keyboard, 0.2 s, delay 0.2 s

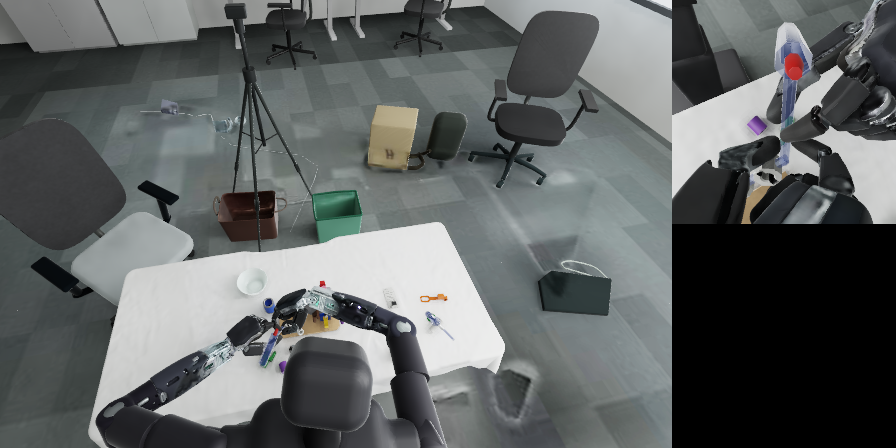R -176 995 384, -38 77 -51, -91 -22 35, 10, tips 17 24 127, 21 66 145, 6 38 86, -11 34 83, -29 33 81. L -175 980 373, 78 54 32, 15 -65 74, 10, tips -34 18 128, -31 62 143, -11 34 84, 6 36 82, 22 39 80. Camera 1186, 0 78 63, 100 0 0

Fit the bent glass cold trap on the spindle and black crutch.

R> d1 f1 x10 L> a1 f1 w1 k1 z20 thumb 0 -5 0 index -1 5 1
